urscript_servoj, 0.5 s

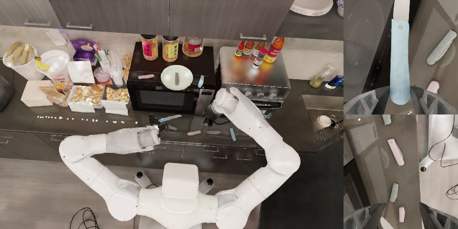R joints 41 -49 -30 -89 -127 -42 -70, 449 -110 252, 8 29 -96, -99 11 -5, 37. L joints -33 -34 37 -132 -85 52 30, 460 139 160, 72 -8 -69, -66 -36 -66, 20. Camera -84 34 1216, 50 3 -87, 10 -100 2
servoj([0.7192, -0.8584, -0.5219, -1.5509, -2.2147, -0.7352, -1.2197]) # right
rq_move(131) # right
servoj([-0.5846, -0.5946, 0.6491, -2.3071, -1.4840, 0.9101, 0.5269]) # left
rq_move(187) # left

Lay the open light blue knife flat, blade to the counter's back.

servoj([0.6801, -1.0007, -0.5833, -1.5899, -2.2430, -0.7432, -1.1076]) # right
rq_move(127) # right
servoj([-0.5738, -0.4755, 0.7079, -2.2489, -1.7664, 0.8524, 0.6627]) # left
rq_move(255) # left
